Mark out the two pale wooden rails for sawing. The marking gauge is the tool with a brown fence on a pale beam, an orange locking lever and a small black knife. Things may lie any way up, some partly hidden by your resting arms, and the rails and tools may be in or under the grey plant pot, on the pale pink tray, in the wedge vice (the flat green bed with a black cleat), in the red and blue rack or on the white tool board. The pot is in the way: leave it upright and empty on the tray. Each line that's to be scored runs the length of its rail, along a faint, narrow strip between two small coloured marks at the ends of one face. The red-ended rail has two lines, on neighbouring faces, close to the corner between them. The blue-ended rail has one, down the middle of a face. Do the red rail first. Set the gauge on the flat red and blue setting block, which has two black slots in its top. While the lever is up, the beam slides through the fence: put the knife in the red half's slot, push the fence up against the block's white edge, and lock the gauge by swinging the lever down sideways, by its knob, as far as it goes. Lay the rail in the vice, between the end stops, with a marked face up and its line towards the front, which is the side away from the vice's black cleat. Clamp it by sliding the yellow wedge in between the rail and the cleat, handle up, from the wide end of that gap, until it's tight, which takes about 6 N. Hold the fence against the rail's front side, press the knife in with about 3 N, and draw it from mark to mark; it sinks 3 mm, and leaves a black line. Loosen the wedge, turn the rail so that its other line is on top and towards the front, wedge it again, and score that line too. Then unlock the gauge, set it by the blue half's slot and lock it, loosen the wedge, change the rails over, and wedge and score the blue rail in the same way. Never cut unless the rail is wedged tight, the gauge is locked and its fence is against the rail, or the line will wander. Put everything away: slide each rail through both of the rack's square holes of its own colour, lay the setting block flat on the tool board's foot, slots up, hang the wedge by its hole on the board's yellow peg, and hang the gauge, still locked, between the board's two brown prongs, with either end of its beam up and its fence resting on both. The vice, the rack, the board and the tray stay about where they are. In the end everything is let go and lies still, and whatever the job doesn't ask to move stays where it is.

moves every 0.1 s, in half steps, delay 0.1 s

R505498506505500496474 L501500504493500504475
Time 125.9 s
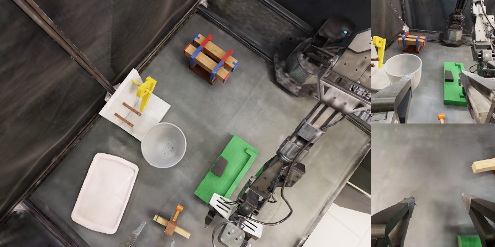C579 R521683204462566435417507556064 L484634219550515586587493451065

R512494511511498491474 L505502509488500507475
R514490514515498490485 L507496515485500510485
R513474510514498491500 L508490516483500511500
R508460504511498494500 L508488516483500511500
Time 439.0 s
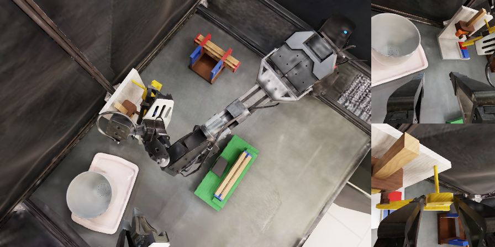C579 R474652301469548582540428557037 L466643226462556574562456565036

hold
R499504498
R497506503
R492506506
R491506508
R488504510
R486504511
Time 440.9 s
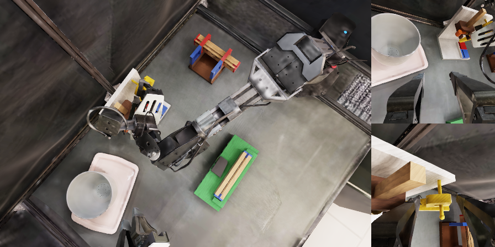C579 R468653304468548581540429558049 L466643226462556574562456565036

R504502505
R503502503
hold
hold
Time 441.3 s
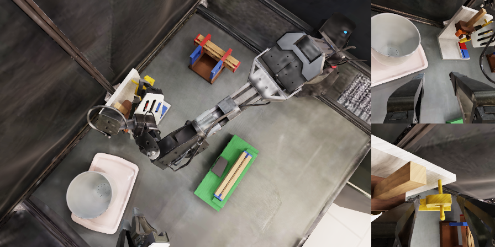C579 R468653305468549581539429558050 L466643226462556574562456565036

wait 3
R502496499
hold
hold
R500496500
hold
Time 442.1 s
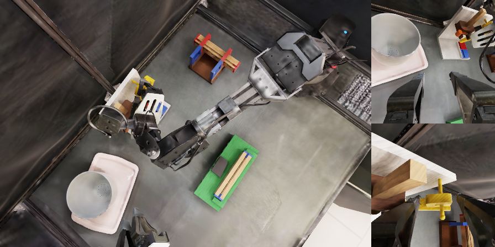C579 R468654305468548582539428558050 L466643226462556574562456565036

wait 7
R519494479
R540488457
R537488457
R545490445496490495500
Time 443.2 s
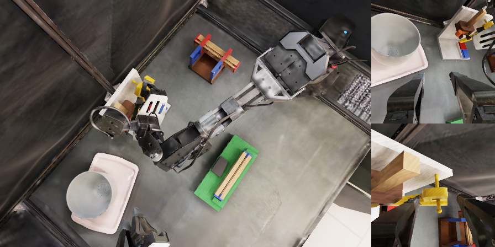C579 R471652303469549582540429558050 L466643226462556574562456565036

R553490444491484489500
R541492459492488491500
R549498455489480483500
R557506453488474476500
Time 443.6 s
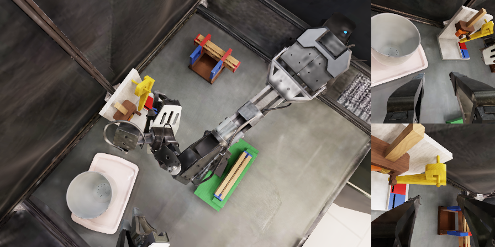C579 R479650295466554577533430563050 L466643226462556574562456565036

R543504465490478482500
R550506459488476482500
R558512458487474477500
R549510465489478480500
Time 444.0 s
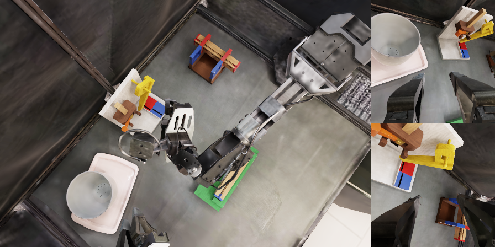C579 R488650289463563568516432572050 L466643226462556574562456565036

R555512460489476480500
R563516457487472477500
R552516463489478480500
R558518460489476480500
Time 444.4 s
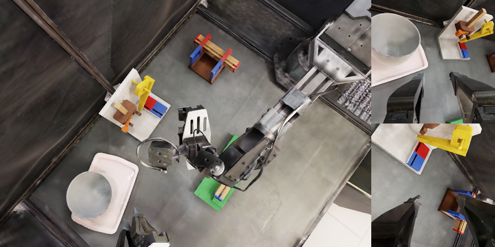C579 R497651283462573557499438578050 L466643226462556574562456565036

R565522460487472477500
R555518463489476480500
R558520460489476480500
R565524460488474476500
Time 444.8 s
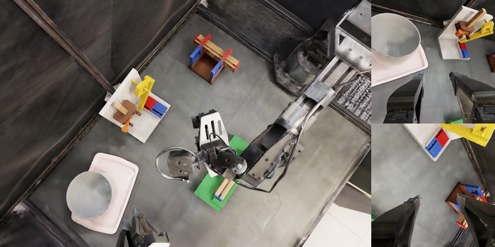C579 R506652277464581546482445582050 L466643226462556574562456565036

R555522466489476480500
R559524462488474479500
R565528460487472477500
R555524466489478480500
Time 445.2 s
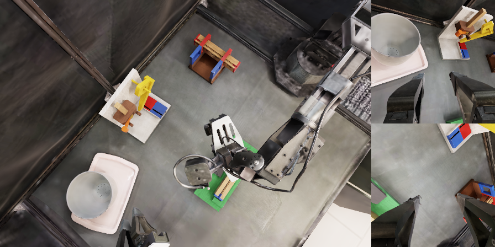C579 R516654272468588534465455582050 L466643226462556574562456565036

R559528465488476479500
R566532464487472475500
R552528468491476479500
R556530464488474479500
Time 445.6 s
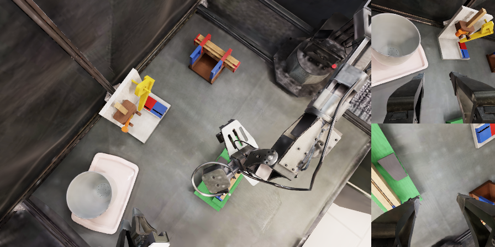C579 R526657267474594523450467580050 L466643226462556574562456565036

R559536465488472476500
R548530471490478482500
R545532473490478482500
R541534474490478482500
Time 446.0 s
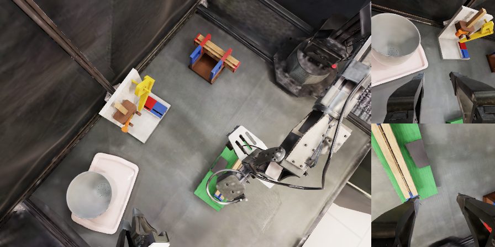C579 R533660263482598513437478574050 L466643226462556574562456565036

R538534477492478481500
R532530482493484485500
R526530484494486487500
R520530486494486487500
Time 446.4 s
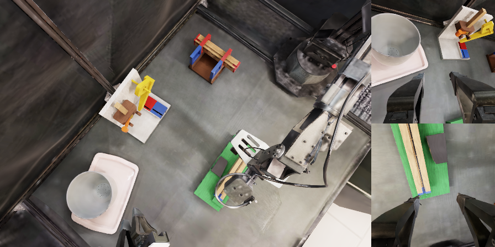C579 R538663260489599506428488568050 L466643226462556574562456565036

R517530489494486487500
R515530490496488488500
R512530493496490488500
R512530493497490487500
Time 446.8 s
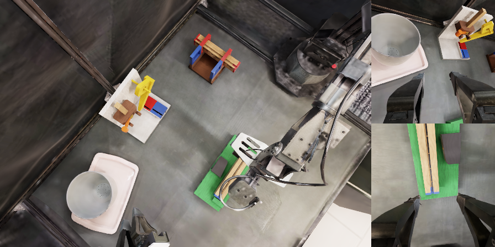C579 R541666258494600501423495563050 L466643226462556574562456565036

R512530496498490488500
R507526496501494492500
R506524498501496494500
R503522497
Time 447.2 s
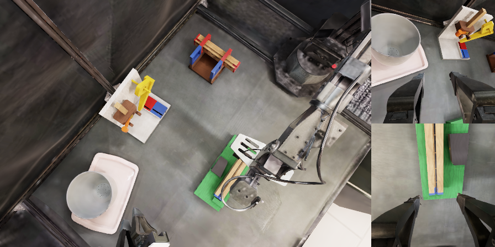C579 R542667258497600498420499560050 L466643226462556574562456565036

R504522499
R503520497
R503518497
R502516499
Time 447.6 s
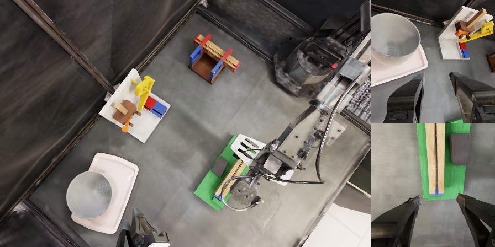C579 R543668257498600498420499560050 L466643226462556574562456565036

R500512500
R500506500
hold
hold
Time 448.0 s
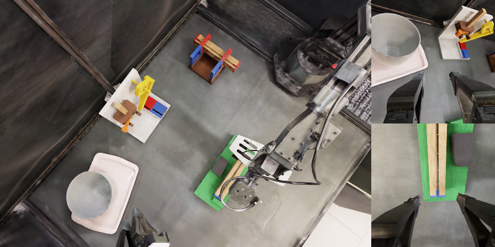C579 R543669257499600498419500559050 L466643226462556574562456565036

hold
R500518500
R501534502
R500540503
R500530503
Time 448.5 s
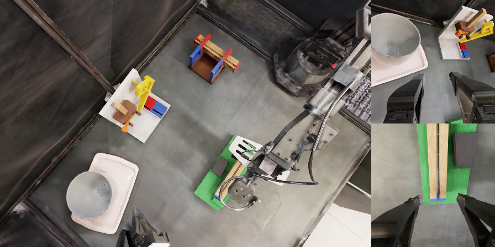C579 R543673257499600499419500559050 L466643226462556574562456565036

R500524503
R501522502
R500520500
R501520502
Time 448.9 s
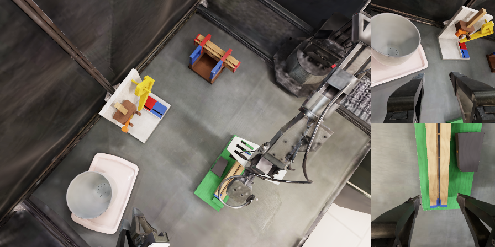C579 R543677257499600499419500559050 L466643226462556574562456565036

R501518502
R501518502
R501514502
R501508502
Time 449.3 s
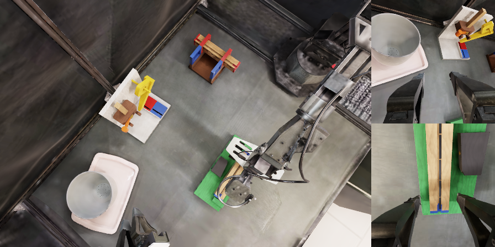C579 R543680257499600499419500559050 L466643226462556574562456565036

hold
R501500502502500499487
R501500502502500499487
R500500500500500500492
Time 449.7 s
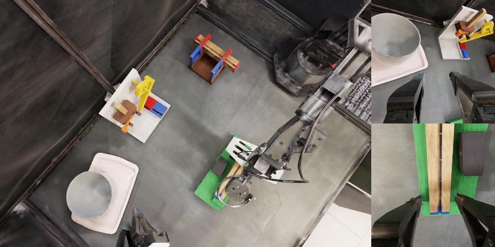C579 R543681258499600499419500559042 L466643226462556574562456565036

hold
hold
hold
R500498500500500500463
R500500500500500500463
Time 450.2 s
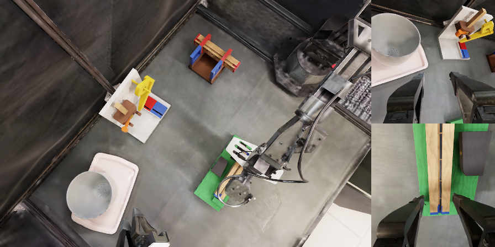C579 R543681258499600499419500559033 L466643226462556574562456565036

R502500499500500500473
R502500499500500500473
R499498498500500500473
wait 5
R502468499
R500438500
R501422502498510501490
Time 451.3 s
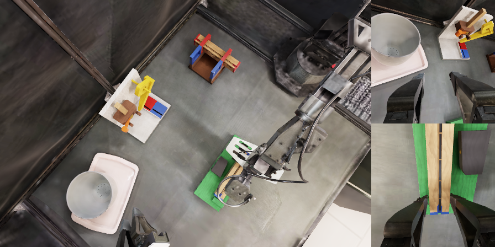C579 R543679258500600500419500559028 L466643226462556574562456565036

R504418505498520501490
R508434509497532503490
R513452515495538504490
R518468522495542504490
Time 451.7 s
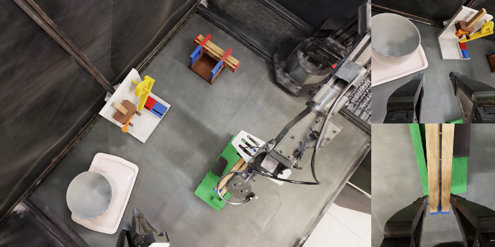C579 R544669260501600501429500570028 L466643226462556574562456565036

R523482531497542503490
R529492538500542503490
R531496542500542503490
R531502542498542501490
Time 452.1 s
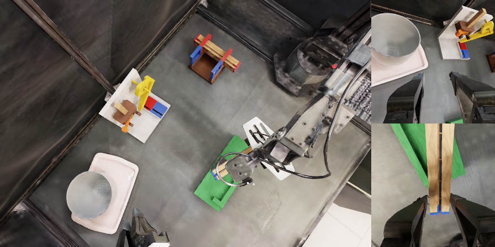C579 R548666265500600500451500587028 L466643226462556574562456565036

R533506543498542501490
R532510546500542500490
R532512546500542500490
R531514547501542502490
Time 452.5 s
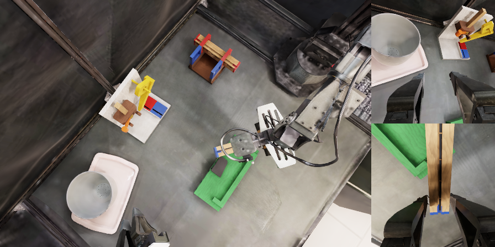C579 R553667272499600500476500597028 L466643226462556574562456565036

R531516547498542501490
R529518551498542501490
R527520553500542500490
R526520554503544500490
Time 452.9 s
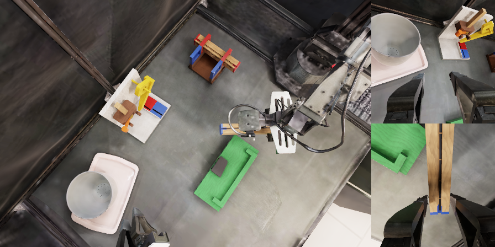C579 R559669280499600499502501600028 L466643226462556574562456565036

R523520553503544500490
R520522553500544500490
R514524555500544500490
R509522555502544499490
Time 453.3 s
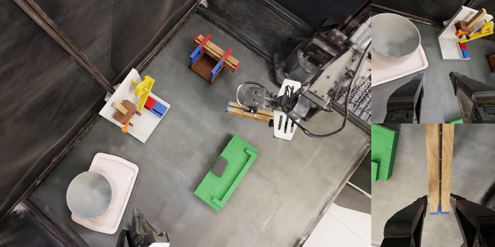C579 R563671288499600499529501596028 L466643226462556574562456565036

R506522555504544499490
R496520552504544499490
R489518550502544499490
R477514542502528499490
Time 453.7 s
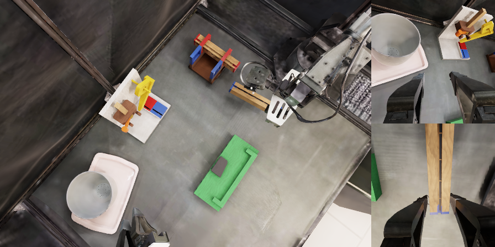C579 R563674296499600499554501584028 L466643226462556574562456565036

R470510532503514500490
R466508525
R470508520
R470504514
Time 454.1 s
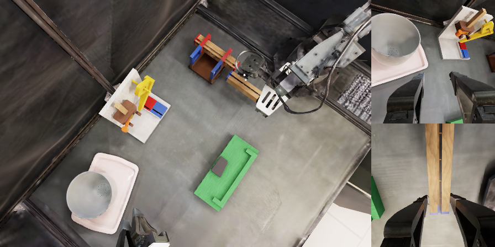C579 R559675302499600500562501579028 L466643226462556574562456565036

R475500510
R476500509
R479502509
R479502509
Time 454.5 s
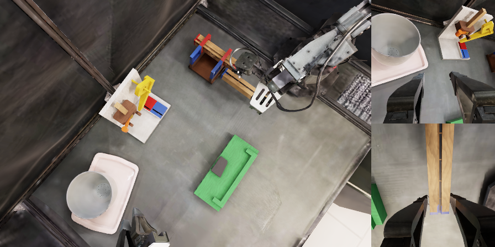C579 R556675303499600500562501579028 L466643226462556574562456565036

R482502510
R481502508
R487502506
R490502503
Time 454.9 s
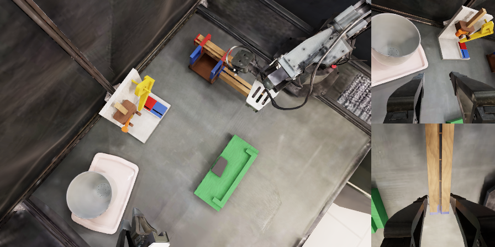C579 R553675305499600500562501579028 L466643226462556574562456565036

R493500501
R494500499
R493500501
R494502502
R496502501
hold
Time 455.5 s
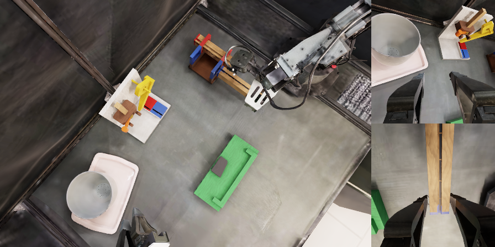C579 R553675305499600500562500579028 L466643226462556574562456565036

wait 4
R498500501
hold
R495500504
R491500505
R489498506
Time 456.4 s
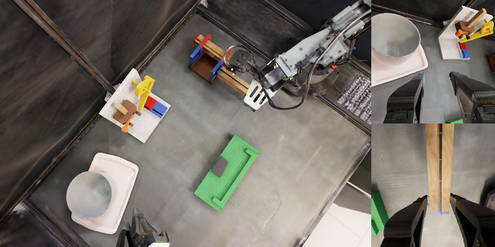C579 R552675305499600501562500579028 L466643226462556574562456565036

R489500509
R488500510
R488500510
R488498510
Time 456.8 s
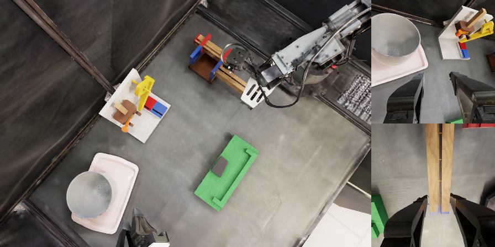C579 R550675307499600501561500579028 L466643226462556574562456565036

R488500510
R488500510
R488498510
R486498509
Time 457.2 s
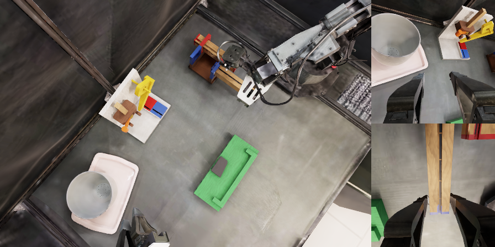C579 R548675309499600501561500579028 L466643226462556574562456565036

R488500510
R488500510
R488498510
R489500509
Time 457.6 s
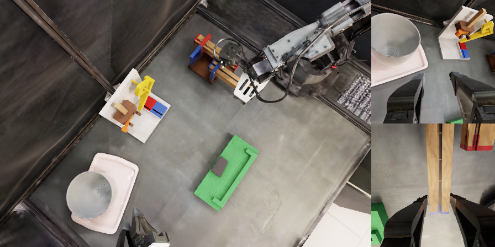C579 R546675310499600501561500579028 L466643226462556574562456565036

R488500510
R488500510
R486500511
R488500510
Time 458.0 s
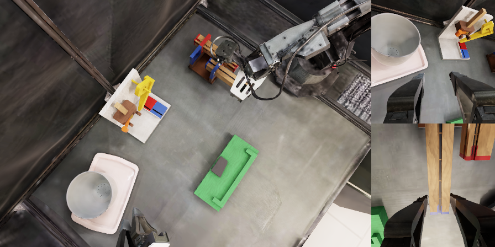C579 R543675312499600501561500579028 L466643226462556574562456565036

R488500510
R485498510
R486498511
R488498510
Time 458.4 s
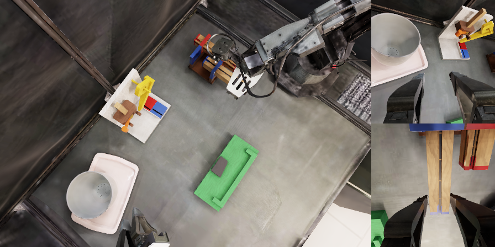C579 R541675314499600501561500579028 L466643226462556574562456565036

R489498509
R488498510
R487498513
R489498512
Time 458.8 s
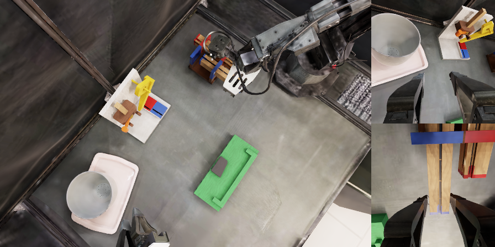C579 R539675315499600501561500579028 L466643226462556574562456565036

R488498510
R486500509
R487500513
R488500510
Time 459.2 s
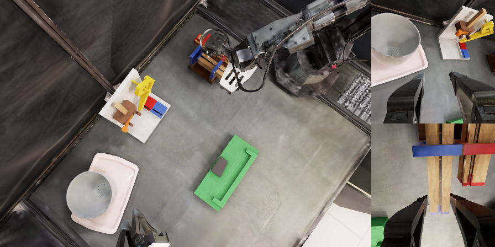C579 R537675317499600500561500579028 L466643226462556574562456565036

R486498511
R486498511
R486498511
R488500510
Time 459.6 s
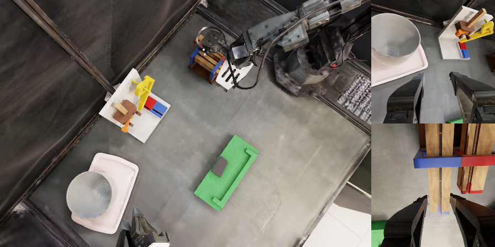C579 R535675319499600500561500579028 L466643226462556574562456565036

R486500509
R486500511
R486500511
R488498510
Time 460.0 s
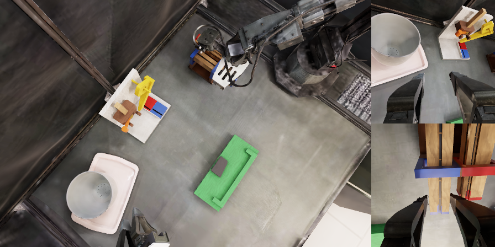C579 R533675320499600500561500579028 L466643226462556574562456565036

R485498510
R486500511
R486498511
R488498510
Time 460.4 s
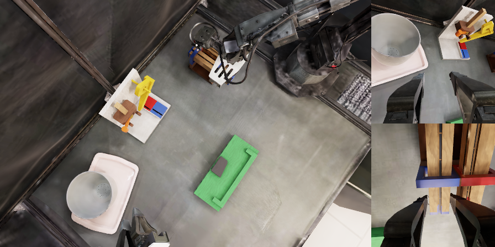C579 R530675322499600500561500579028 L466643226462556574562456565036

R491500508
R495498504
R498498501500498500514
R500500500500498500507
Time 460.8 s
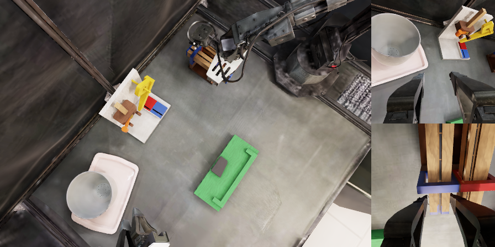C579 R529675323499600500561500579028 L466643226462556574562456565036

R500500500500500500505
hold
hold
hold
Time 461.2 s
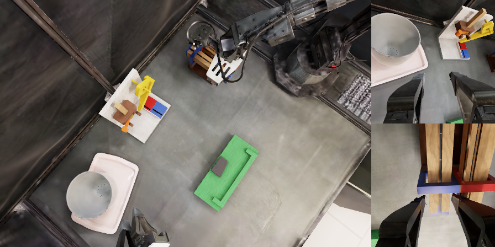C579 R529676323499600501561500579035 L466643226462556574562456565036

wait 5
R500472500
R502444499
R517428489
R532428476
R548440461
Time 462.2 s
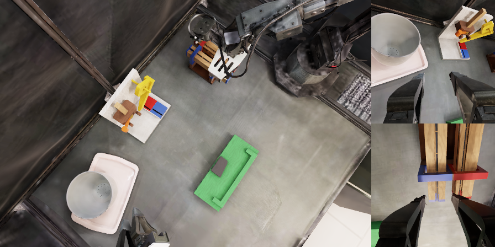C579 R530667323499600500562500579035 L466643226462556574562456565036

R553454454
R551464458
R538482474
R535488479
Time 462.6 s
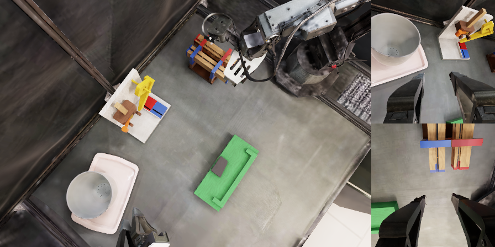C579 R537658316498600500562502579035 L466643226462556574562456565036

R534494482
R536494481
R533496483
R527500488
